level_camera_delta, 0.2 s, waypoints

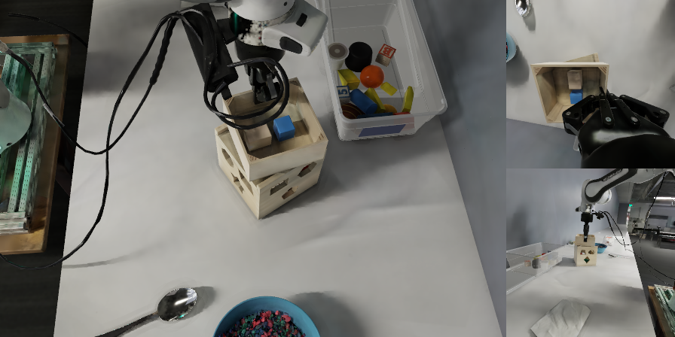R 9 657 469, 0 100 0, -35 0 94, 5. Camera 842, 0 89 45, 100 0 0

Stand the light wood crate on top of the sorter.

R498500500500500500495
